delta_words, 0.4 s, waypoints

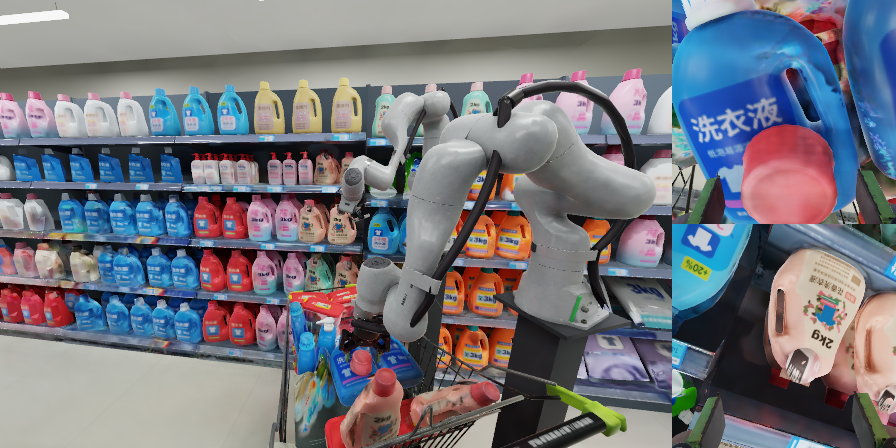R 81 197 1181, 5 51 86, -92 37 -17, 86. L 82 568 604, -7 99 14, 100 7 3, 88. Camera 1394, 0 23 97, 100 0 0

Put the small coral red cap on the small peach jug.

R right 0 open 1 L left 1 down 2 tipaway 0 close 1
